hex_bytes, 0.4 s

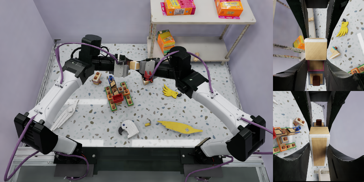R 10 632 481, -93 20 32, 10 -68 72, 31. L -24 637 490, 92 34 18, -10 67 -73, 31. Camera 961, 0 87 49, 100 -1 0

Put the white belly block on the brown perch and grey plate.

9248D175C76187A75CFFF6C48197BF8216F6771FFF
